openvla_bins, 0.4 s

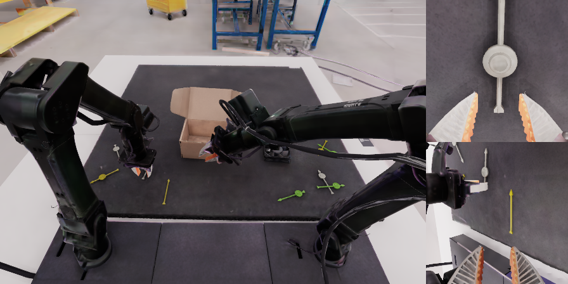R -20 39 638, -72 35 60, 68 56 48, 22. L -234 102 769, -1 71 70, 99 11 -11, 31. Camera 629, 0 -72 -69

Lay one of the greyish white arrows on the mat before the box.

128 128 128 128 128 128 63 128 128 128 127 128 127 90
